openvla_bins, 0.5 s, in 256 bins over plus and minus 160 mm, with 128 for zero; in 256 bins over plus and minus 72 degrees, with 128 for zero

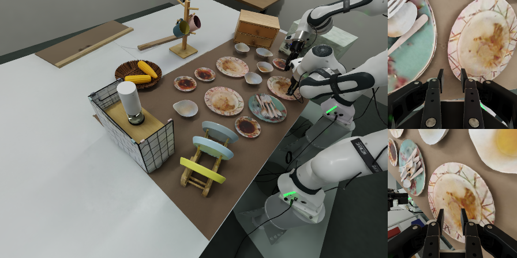R 607 -393 1133, -31 92 23, 18 -18 97, 30. L 555 -218 1013, 14 27 95, 52 -84 17, 30. Camera 723, 11 -58 -81

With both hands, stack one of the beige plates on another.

141 133 161 127 126 125 87 136 138 156 134 123 118 87
